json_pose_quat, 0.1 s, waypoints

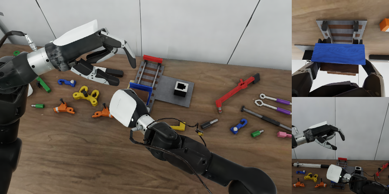R 494 35 70, 67 -24 -70, 24 97 -10, 76, tips -13 105 181, -11 204 173, -12 129 110, -34 125 105, -51 127 109. L 426 31 368, -44 -77 -45, 48 -63 61, 39, tips 54 125 171, 50 186 164, 41 132 105, 62 128 97, 78 128 96. Camera 170 -50 759, 46 6 -88, 12 -99 -1
{"right": {"position": [0.494, 0.035, 0.070], "rotation": [0.375, 0.094, 0.918, -0.091], "gripper": 0.076, "thumb": [-0.013, 0.105, 0.181], "index": [-0.011, 0.204, 0.173], "middle": [-0.012, 0.129, 0.110], "ring": [-0.034, 0.125, 0.105], "little": [-0.051, 0.127, 0.109]}, "left": {"position": [0.426, 0.031, 0.368], "rotation": [0.410, 0.843, 0.126, -0.325], "gripper": 0.039, "thumb": [0.054, 0.125, 0.171], "index": [0.050, 0.186, 0.164], "middle": [0.041, 0.132, 0.105], "ring": [0.062, 0.128, 0.097], "little": [0.078, 0.128, 0.096]}}

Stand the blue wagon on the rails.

{"right": {"position": [0.498, 0.032, 0.064], "rotation": [0.375, 0.098, 0.917, -0.091], "gripper": 0.031}, "left": {"rotation": [0.408, 0.843, 0.129, -0.325], "gripper": 0.044, "thumb": [0.054, 0.126, 0.171], "index": [0.050, 0.185, 0.164]}}
